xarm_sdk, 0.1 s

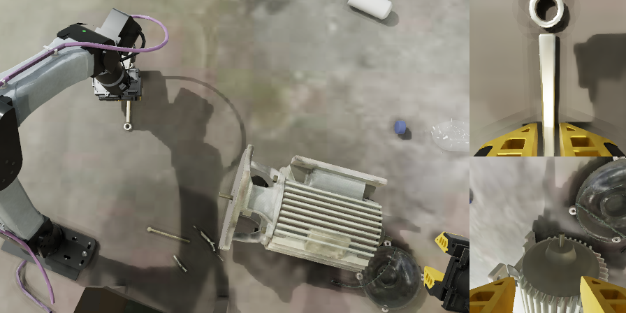R 252 -398 190, 29 24 -93, -94 -9 -32, 44. L 361 283 12, 0 0 -100, 38 -92 0, 12. Camera 176 -56 861, 16 6 -98, 37 -93 0
right.set_servo_cartesian([251.9, -397.8, 190.4, -161.2, 11.3, -80.5])
right.set_gripper_position(401)
left.set_servo_cartesian([361.4, 283.0, 12.2, 180.0, 0.0, 22.3])
left.set_gripper_position(108)

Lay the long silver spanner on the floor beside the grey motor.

right.set_servo_cartesian([251.8, -397.7, 190.4, -161.3, 11.3, -80.6])
right.set_gripper_position(411)
left.set_servo_cartesian([355.9, 275.3, 51.3, 180.1, 0.2, 22.4])
left.set_gripper_position(0)
